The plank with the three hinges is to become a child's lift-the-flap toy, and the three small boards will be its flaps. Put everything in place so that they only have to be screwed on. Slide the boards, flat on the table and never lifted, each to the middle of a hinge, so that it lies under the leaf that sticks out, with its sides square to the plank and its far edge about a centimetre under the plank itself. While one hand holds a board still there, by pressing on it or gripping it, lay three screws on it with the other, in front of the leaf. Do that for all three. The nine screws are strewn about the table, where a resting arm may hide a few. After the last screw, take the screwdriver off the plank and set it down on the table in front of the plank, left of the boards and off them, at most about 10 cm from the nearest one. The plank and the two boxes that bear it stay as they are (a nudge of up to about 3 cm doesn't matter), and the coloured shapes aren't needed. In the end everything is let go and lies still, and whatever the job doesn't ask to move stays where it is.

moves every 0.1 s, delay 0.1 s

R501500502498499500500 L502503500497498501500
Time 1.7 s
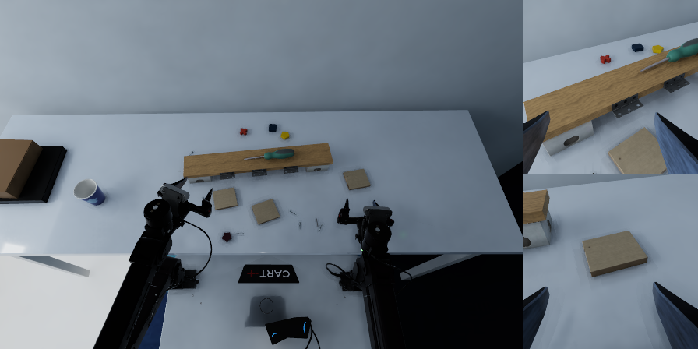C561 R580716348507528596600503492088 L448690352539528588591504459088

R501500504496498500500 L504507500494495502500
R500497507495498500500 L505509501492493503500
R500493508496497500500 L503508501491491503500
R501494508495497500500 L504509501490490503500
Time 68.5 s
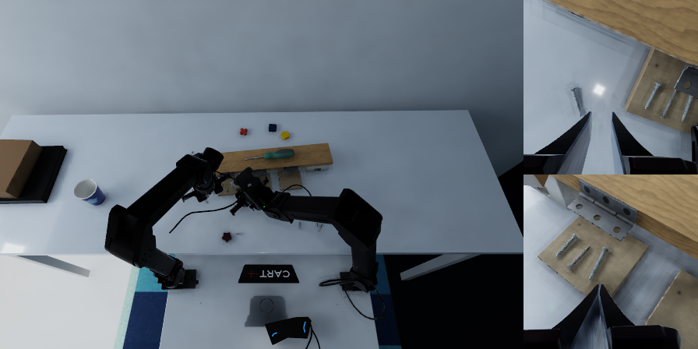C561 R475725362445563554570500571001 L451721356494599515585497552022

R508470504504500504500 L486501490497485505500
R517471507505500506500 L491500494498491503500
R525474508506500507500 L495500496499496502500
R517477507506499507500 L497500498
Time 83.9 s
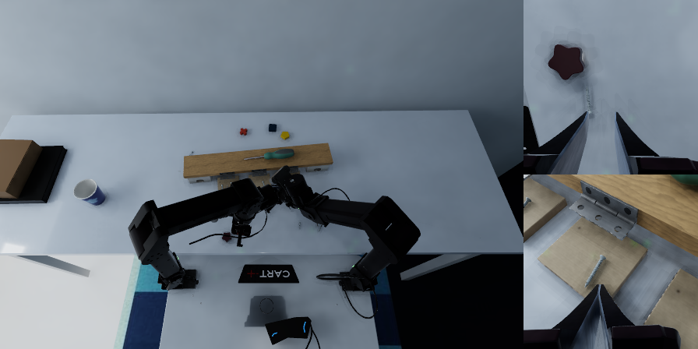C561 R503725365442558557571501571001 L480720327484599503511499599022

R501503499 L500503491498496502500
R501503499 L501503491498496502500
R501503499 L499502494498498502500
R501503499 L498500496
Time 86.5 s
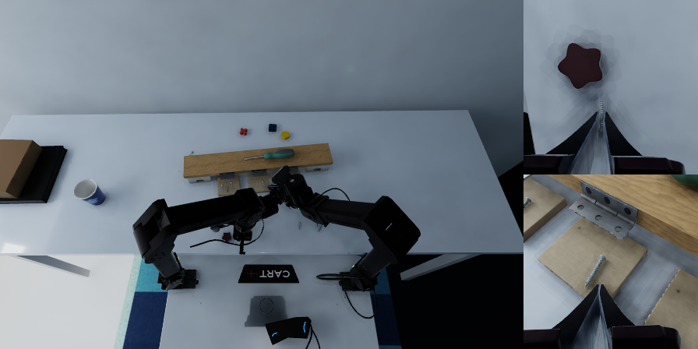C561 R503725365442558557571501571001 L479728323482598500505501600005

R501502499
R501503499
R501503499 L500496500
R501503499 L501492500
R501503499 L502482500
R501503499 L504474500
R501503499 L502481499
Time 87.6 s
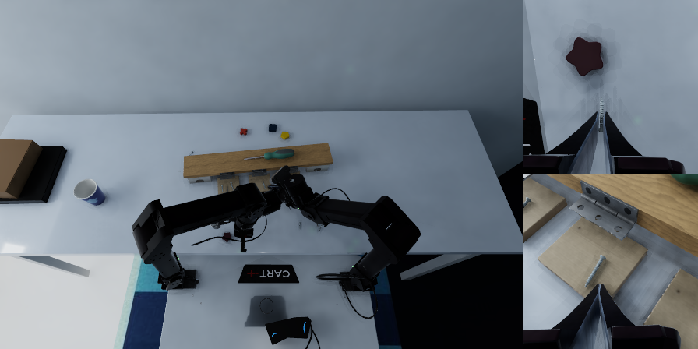C561 R503725365442558557571501571001 L480722323482598500505501600005

R501503499 L500497499
R501503499 L500498500
R501502499
R501503499
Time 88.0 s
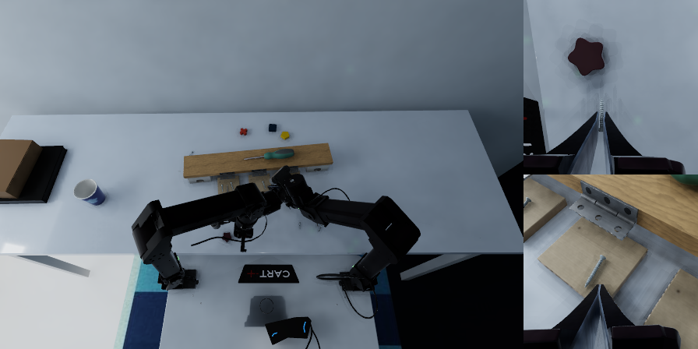C561 R503725365442558557571501571001 L480721323482598500505501600005

R501503499
R501503499 L501496509500505500500
R501503499 L503493518501509499500
R501503499 L504491529501514499500
R501503499 L504490536502518500500
R501503499 L503493528501515501500
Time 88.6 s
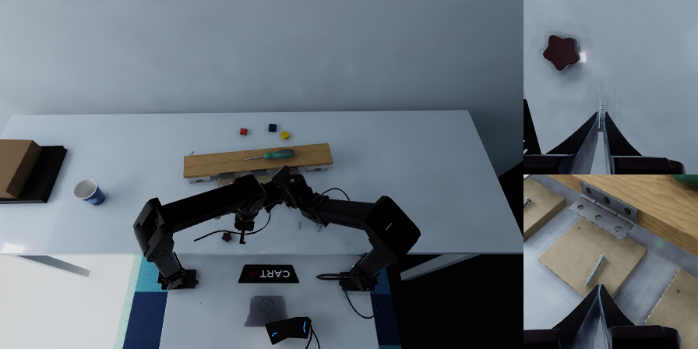C561 R503725365442558557571501571001 L482717332485599503518500598005

R501503499 L503495526501516501500
R501503499 L505496528501519501500
R501503499 L507497532502522500500
R501503499 L508499530502524499500
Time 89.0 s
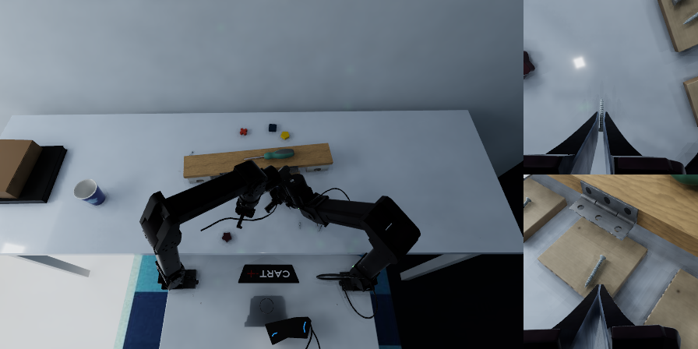C561 R503725365442558557571501571001 L484715342487599506538499593005

R501503499 L508501528502524499500
R501503499 L509501528502524498500
R501503499 L510501528502524499500
R501502499 L511501529502524498500
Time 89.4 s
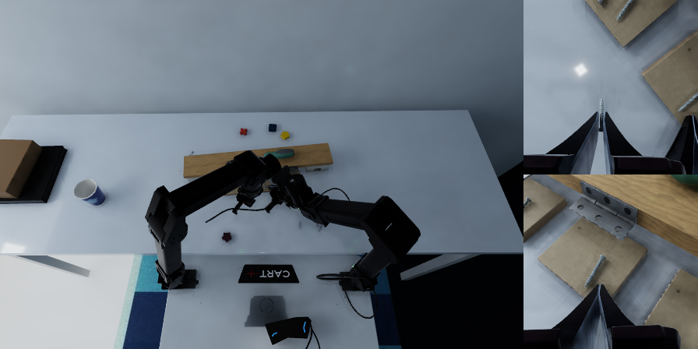C561 R503725365442558557571501571001 L487715351491599510562498578005

R501503499 L511502528501524498500
R501503499 L510502527501523498500
R501503499 L510503524501523498500
R501503499 L511504521500524498500
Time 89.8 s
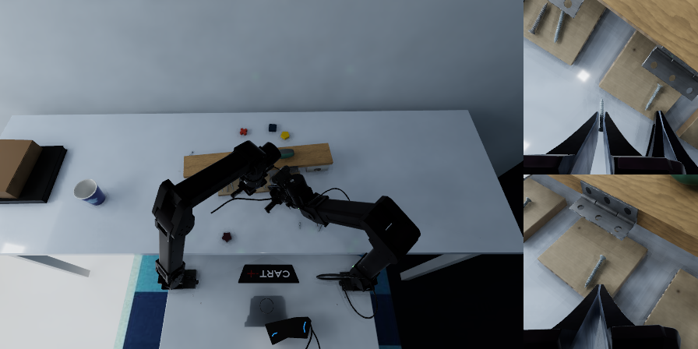C561 R503725365442558557571501571001 L490716361497599512581496559005

R501503499 L512507516500524497500
R501503499 L512509512501524497500
R501503499 L510511508501519498500
R501503499 L508513507501513499500
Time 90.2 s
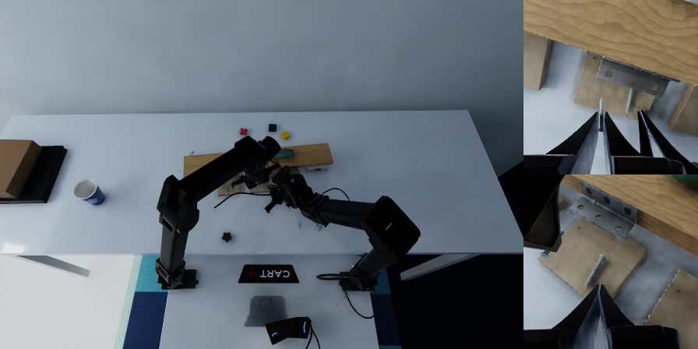C561 R503725365442558557571501571001 L494718365504599511593493535005

R501503499 L505513505500509499500
R501503499 L504509505501507499500
R501503499 L502508505501504499500
R501503499 L501509505
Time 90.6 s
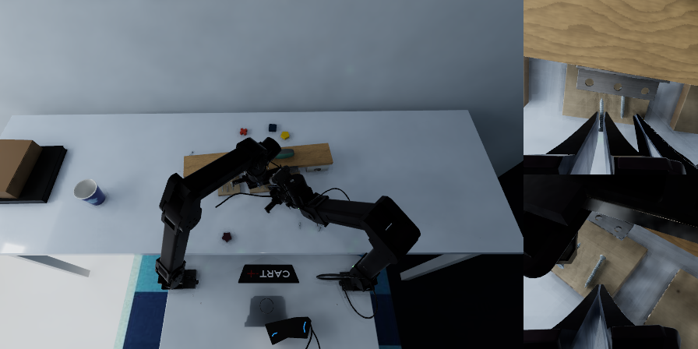C561 R503725365442558557571501571001 L495721365505599510596492527005

R501503499 L501511505
R501503499 L501509504
R501503499 L501506503
R501503499 L501503503
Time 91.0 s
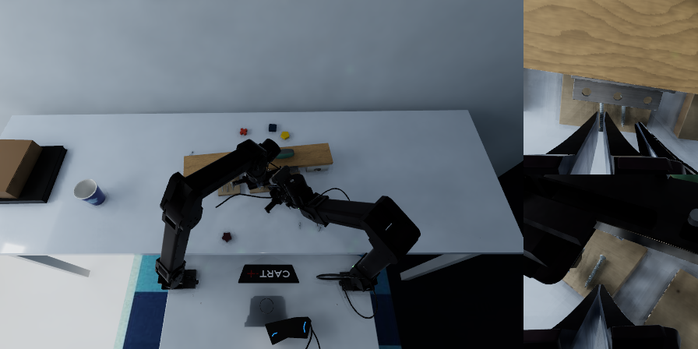C561 R503725365442558557571501571001 L494724366505599509596493527005

R501503499 L501502503
R501503499 L501502503
R501503499 L501502503
R501503499 L500502502
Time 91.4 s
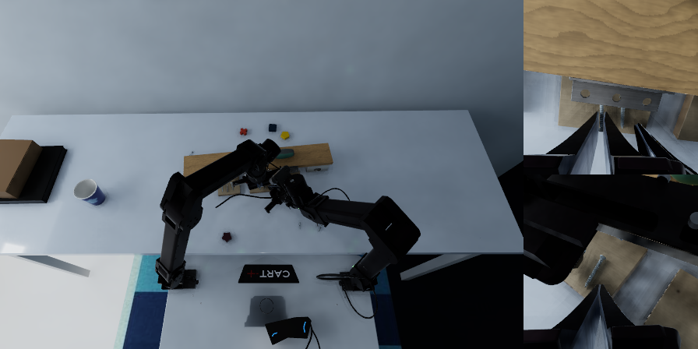C561 R503725365442558557571501571001 L495724366506599510596492526005

R501503499 L500501501
R501503499
R501503499
R501503499
R501503499
R501503499 L500500501500500500509
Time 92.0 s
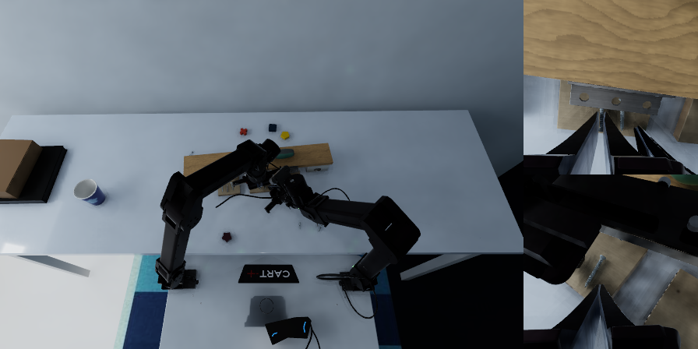C561 R503725365442558557571501571001 L495724366506599510596492526005

R501503499 L500500501500500500509
R501503499 L500500501500500500506
R501503499
R501503499
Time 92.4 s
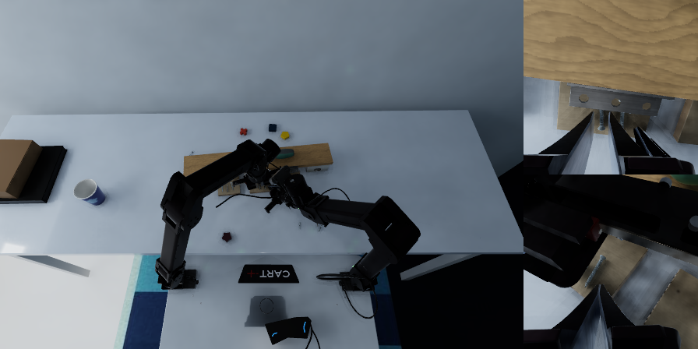C561 R503725365442558557571501571001 L495725366506599510596492526012

R501503499
R501503499 L500490499
R501503499 L500480497
R501503499 L490471501500503500500
R501503499 L481466506499505500500
R501503499 L469460514499508500500
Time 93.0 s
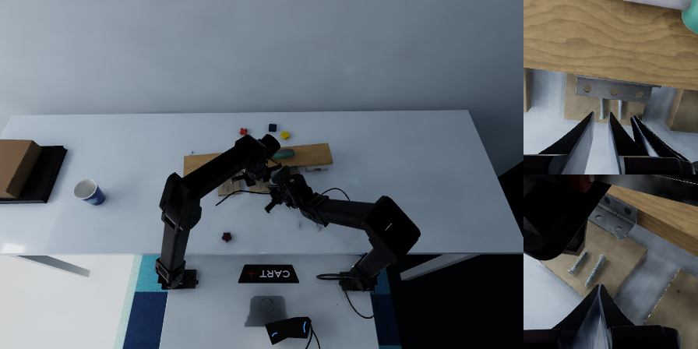C561 R503725365442558557571501571001 L492716368506599510597492524012

R501503499 L462458517498511500500
R501503499 L461469515498512500500
R501503499 L465480513498513500500
R501503499 L468488512498513500500
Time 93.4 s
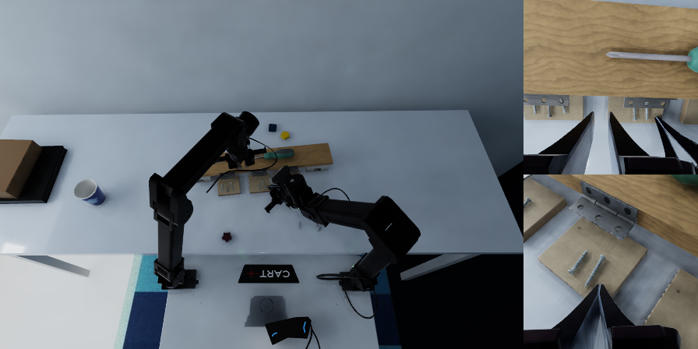C561 R503725365442558557571501571001 L478704376508599508599491513012

R501503499 L480492508498509500500
R501503499 L478498509498509500500
R501503499 L474501512498510500500
R501503499 L467500517498511499500
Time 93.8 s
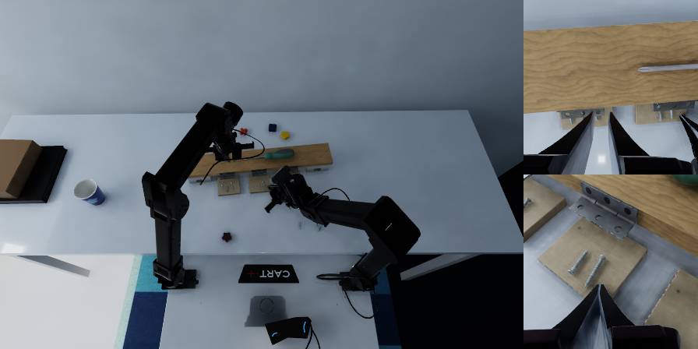C561 R503725365442558557571501571001 L469701380509599506600491502012

R501503499 L477500511499508500500
R501503499 L479500509498509499500
R501502499 L476500512498511499500
R501503499 L469500516498510499500
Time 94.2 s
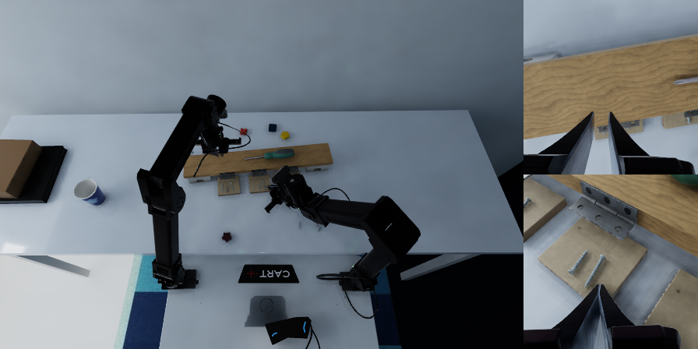C561 R503725365442558557571501571001 L458701386510599504599490491012

R501503499 L467502516498511500500
R501503499 L470502515498512499500
R501503499 L479502510498510499500
R501503499 L478507509498509499500
